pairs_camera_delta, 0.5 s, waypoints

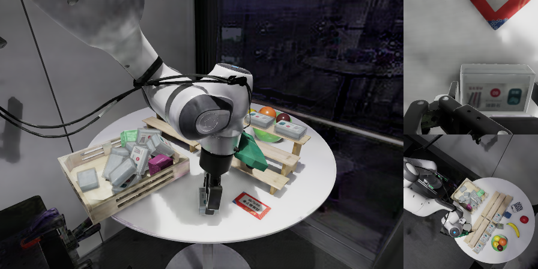R 17 173 593, -12 87 48, 4 48 -87, 83. Camera 453, -1 -87 -49

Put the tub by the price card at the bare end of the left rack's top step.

position x=-1 y=+3 z=+2 rotation rx=+0.3 ry=-0.1 rz=+0.3 grip=+1
